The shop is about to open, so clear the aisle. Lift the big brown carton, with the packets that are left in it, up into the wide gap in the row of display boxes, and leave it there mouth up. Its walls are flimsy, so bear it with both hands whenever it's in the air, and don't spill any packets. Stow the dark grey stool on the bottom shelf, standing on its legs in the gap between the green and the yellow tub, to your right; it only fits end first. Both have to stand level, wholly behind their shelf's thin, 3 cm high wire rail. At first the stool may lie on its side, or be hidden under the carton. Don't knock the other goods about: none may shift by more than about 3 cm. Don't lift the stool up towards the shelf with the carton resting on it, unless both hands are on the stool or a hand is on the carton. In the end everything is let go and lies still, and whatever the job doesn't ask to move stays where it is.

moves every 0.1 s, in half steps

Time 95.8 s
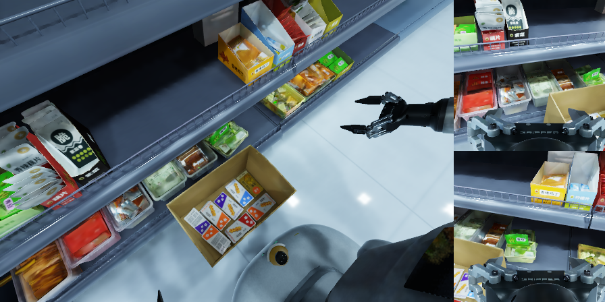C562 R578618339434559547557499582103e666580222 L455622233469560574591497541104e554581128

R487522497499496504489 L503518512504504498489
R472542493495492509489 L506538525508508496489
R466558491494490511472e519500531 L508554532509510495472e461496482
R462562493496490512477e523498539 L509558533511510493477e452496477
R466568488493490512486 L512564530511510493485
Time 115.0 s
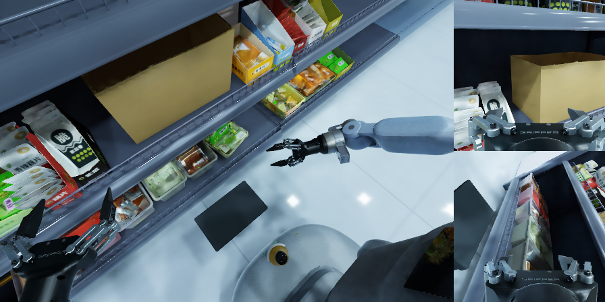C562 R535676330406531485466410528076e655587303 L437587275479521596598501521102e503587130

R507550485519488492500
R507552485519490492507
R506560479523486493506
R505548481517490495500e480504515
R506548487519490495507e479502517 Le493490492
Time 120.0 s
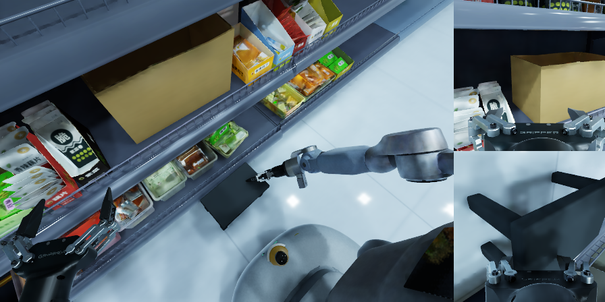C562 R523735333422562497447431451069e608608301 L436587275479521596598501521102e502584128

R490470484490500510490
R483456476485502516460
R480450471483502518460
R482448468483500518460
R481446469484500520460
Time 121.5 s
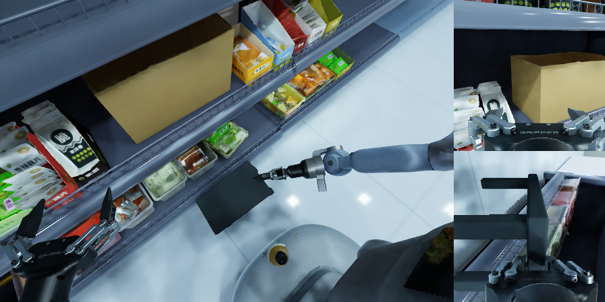C562 R527696320406534495468409475028e644597300 L436587275479521596598501521102e502584128

R550432492498520512490
R539446493498516509490
R512462497499510507490
R496478499498502506490
R492484501
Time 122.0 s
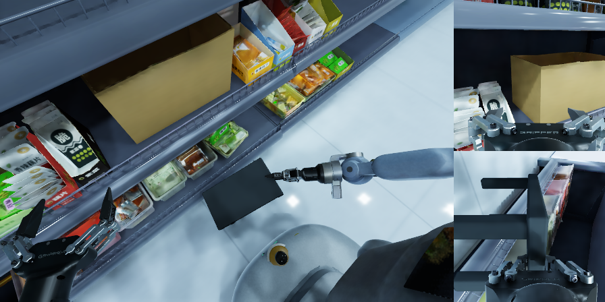C562 R534690319405532504468408479028e656592296 L436587275479521596598501521102e502584128

R492484504
R491486505
R491486505
R493488502
R496492502
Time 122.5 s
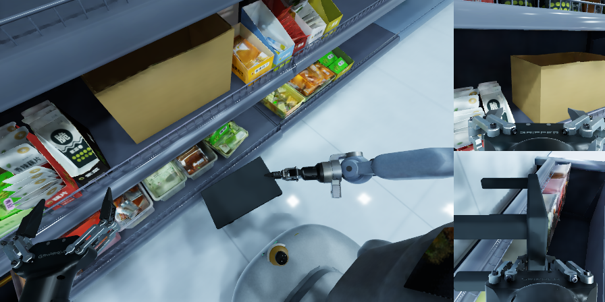C562 R533688319405530504470407479028e656592296 L436587275479521596598501521102e502584128

R497496500
hold
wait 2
R522486507502508501490
R546470516500516503490
R575456519499522504490
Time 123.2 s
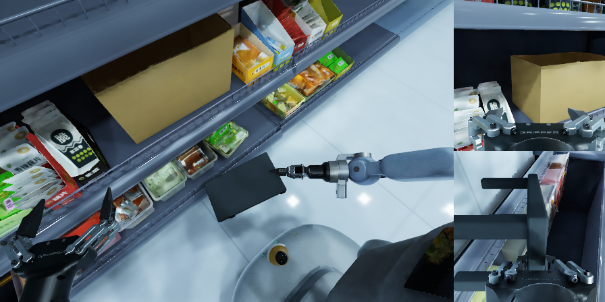C562 R540683323405528512470406482028e661588295 L436587275479521596598501521102e502584128

R586444517499524507490
R592440520498526509490
R592440520498528509490
R578450514498524506490
R565462508499520504490
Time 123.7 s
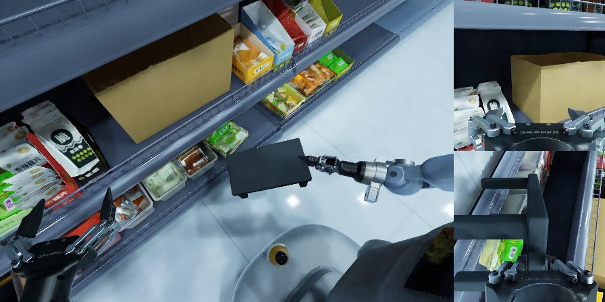C562 R562669330409522535473404490028e674574291 L436587275479521596598501521102e502584128

R558464511499520504490
R539478506499512504490
R542482505499514504490e516486477
R558480513499522504490
R568482514499524504490
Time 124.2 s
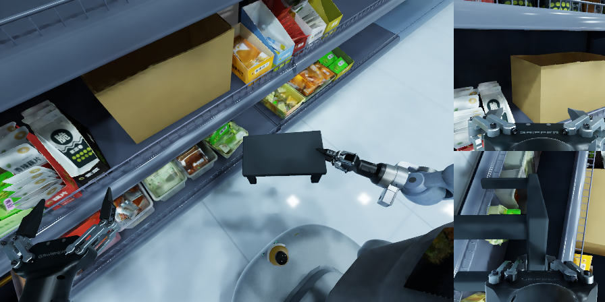C562 R576663335416518552476403495028e679568286 L436587275479521596598501521102e502584128

R564488513499524507490
R567494515499526507490
R558502511499522504490
R558510513499524504490
R563514517501528506490
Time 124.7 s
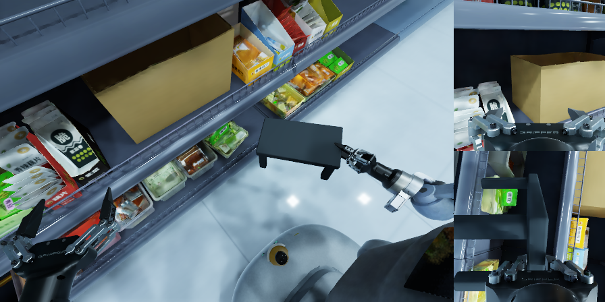C562 R592662339430513570483401501028e681569277 L436587275479521596598501521102e502584128

R553516514500522503490
R550522514500522503490
R558526521502528507490
R546526513501522506490e486532453
R542526521499524504490
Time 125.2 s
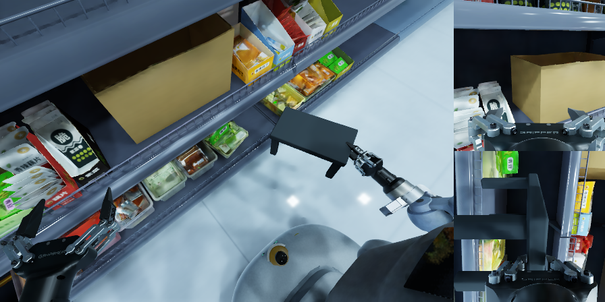C562 R605668344447509584489401504028e678577266 L436587275479521596598501521102e502584128

R549530532501532506490
R534522522502520504490
R492512532502508501490
R467510551502508501490
R454508561502510504490
